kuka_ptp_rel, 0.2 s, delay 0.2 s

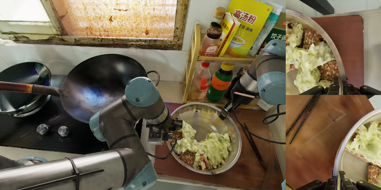R joints 75 -84 114 -107 -81 -62, 453 -244 129, -17 21 -96, -69 67 27, 7. L joints 34 -89 128 -145 -93 -55, 364 -30 131, 11 -27 -96, 4 96 -26, 8. Camera 86 -6 762, 56 12 -82, 14 -99 -6

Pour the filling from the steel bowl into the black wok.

R: PTP_REL {A1 0.59, A2 -2.39, A3 -3.22, A4 4.55, A5 1.25, A6 3.09}
R: GRIP(0.1)
L: PTP_REL {A1 2.26, A2 -2.80, A3 -3.89, A4 6.80, A5 -0.61, A6 4.92}
L: GRIP(0.3)
